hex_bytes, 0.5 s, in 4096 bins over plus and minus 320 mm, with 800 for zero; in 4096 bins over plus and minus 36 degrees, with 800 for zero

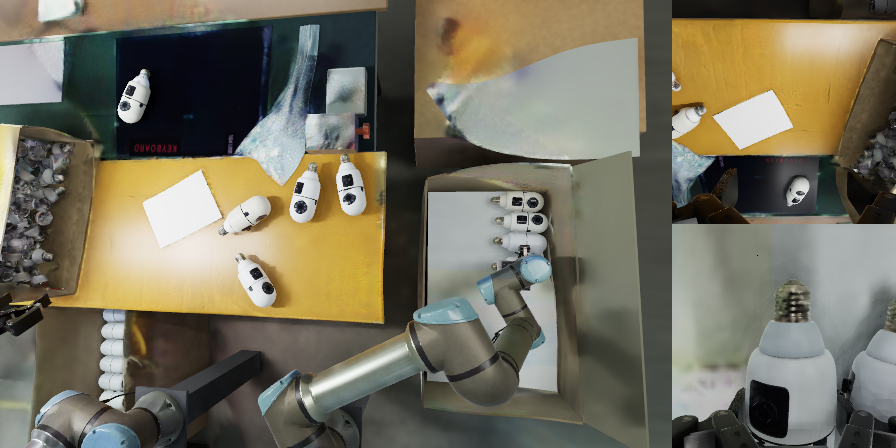R 320 1572 -47, 9 100 0, 1 0 100, 69. L -793 783 -91, 1 89 46, -100 0 2, 88. Camera 1192, -19 98 6, 98 19 0

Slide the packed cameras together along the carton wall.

80082A7FE800800800AC2800800800800800800000
